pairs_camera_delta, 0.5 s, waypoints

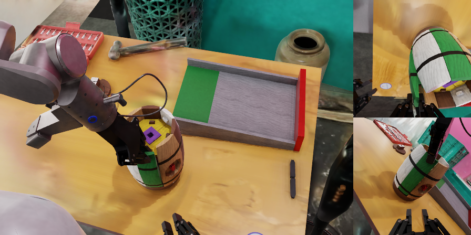R -7 192 642, -23 -57 79, 71 -66 -26, 18. L -58 70 660, 42 51 75, 1 -83 56, 11. Camera 725, -8 -62 -78

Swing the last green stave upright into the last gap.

R: rotation rx=+0.0 ry=-0.1 rz=-0.1 grip=-1 | L: position x=+1 y=+1 z=+5 rotation rx=+0.1 ry=+0.3 rz=+0.3 grip=-11
